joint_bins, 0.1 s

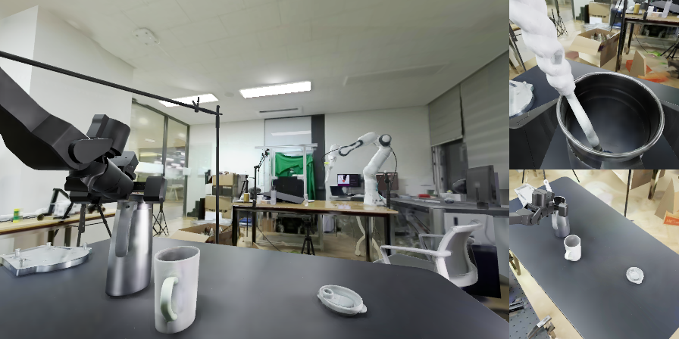R joints 23 92 58 13 -10 -4, 439 215 223, 78 52 -35, 55 -83 0, 79. Camera 108 -278 263, 91 41 8, 41 -91 1

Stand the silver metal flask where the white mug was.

128 127 129 127 128 128 184
